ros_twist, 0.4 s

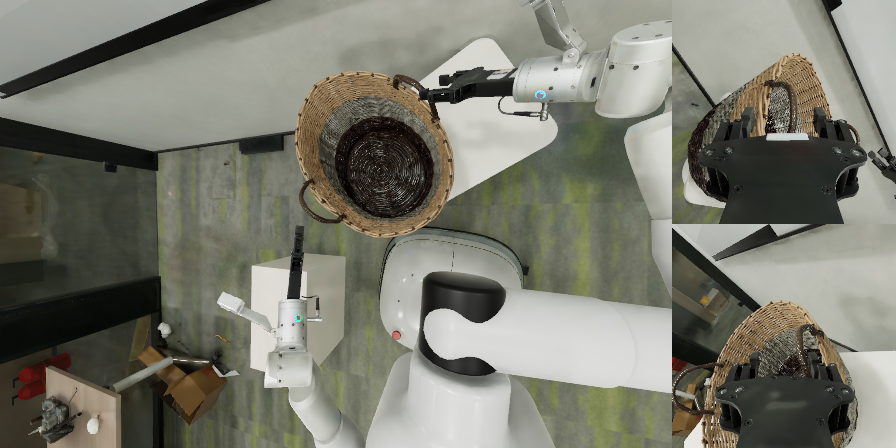R 49 -590 498, 87 -25 -43, -48 -63 -61, 54. L 323 -286 507, 20 -89 -42, -47 -46 76, 57. Camera 23 -349 1035, 37 4 -93, -93 -5 -37

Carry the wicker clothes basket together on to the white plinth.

right_twist: {linear: {x: 0.003, y: -0.016, z: -0.018}, angular: {x: -0.04, y: 0.01, z: -0.01}}
right_gripper: {position: 0.055}
left_twist: {linear: {x: -0.015, y: -0.015, z: -0.002}, angular: {x: 0.01, y: -0.01, z: 0.00}}
left_gripper: {position: 0.056}
